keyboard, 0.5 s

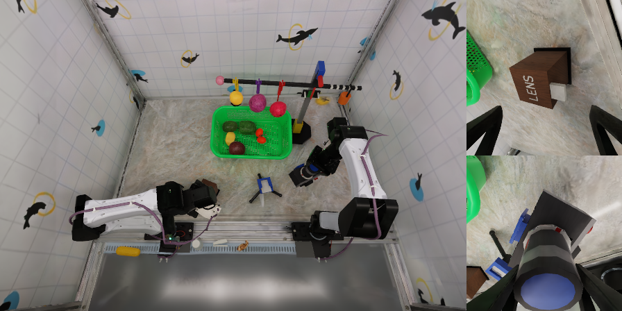R 280 778 380, -24 97 4, 79 22 -57, 46. L -154 808 283, 13 88 45, -49 46 -74, 78. Camera 945, -3 87 50, 100 4 0

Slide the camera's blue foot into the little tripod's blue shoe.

R> a54 r28 s4 k1 e6 j6 x46 L> d18 r12 w17 i9 e4 j1 x1
